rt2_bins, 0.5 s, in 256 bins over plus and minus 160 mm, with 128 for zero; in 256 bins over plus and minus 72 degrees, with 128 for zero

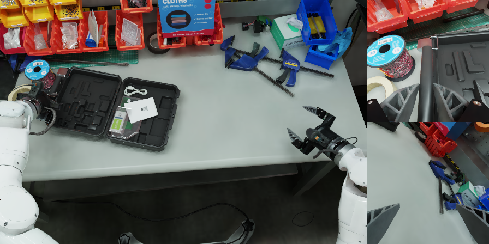R 491 -410 105, 83 36 -42, 55 -57 61, 84. L 702 433 87, 71 -12 -69, -31 -94 -16, 20. Camera 15 8 1124, 45 -3 -89, -11 -99 -2

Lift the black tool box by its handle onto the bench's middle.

0 128 128 128 128 128 128 0 128 128 122 127 128 128 229
